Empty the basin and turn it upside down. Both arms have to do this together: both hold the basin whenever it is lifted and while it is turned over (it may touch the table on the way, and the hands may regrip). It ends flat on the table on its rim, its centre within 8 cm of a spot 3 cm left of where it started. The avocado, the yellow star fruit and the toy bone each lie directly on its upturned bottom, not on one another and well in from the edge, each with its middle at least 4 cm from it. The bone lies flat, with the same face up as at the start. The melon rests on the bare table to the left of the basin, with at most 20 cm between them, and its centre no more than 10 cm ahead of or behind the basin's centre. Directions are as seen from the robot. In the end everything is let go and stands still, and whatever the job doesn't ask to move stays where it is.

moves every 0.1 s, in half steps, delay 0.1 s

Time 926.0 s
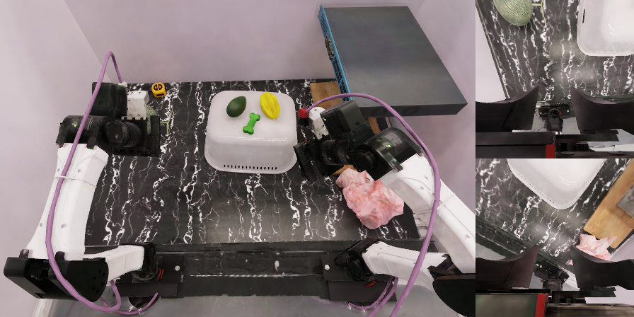C559 R548655339470583547584500554072 L436651350503584555600500493068

L501496502
L501496502
L501496502
L499496503
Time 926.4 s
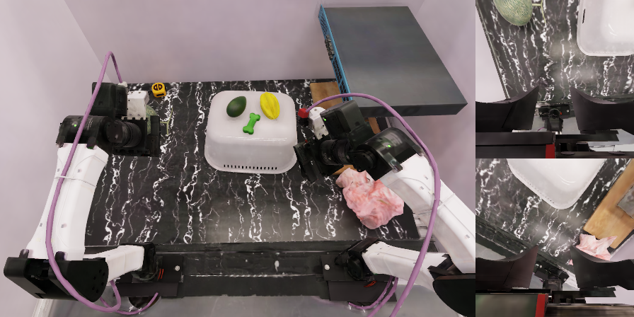C559 R548655339470583547584500554072 L436651350503584555600500493068

L499496503
L501496502
L501496502
L501496502
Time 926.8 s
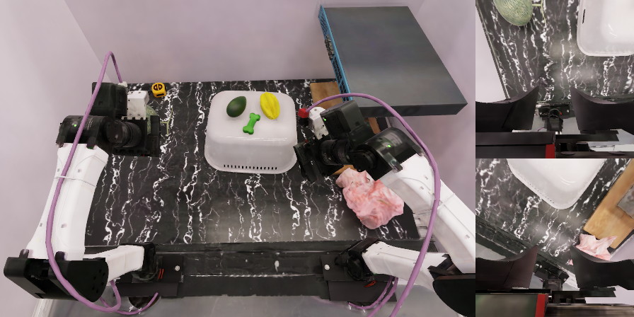C559 R548655339470583547584500554072 L436651350503584555600500493068

done
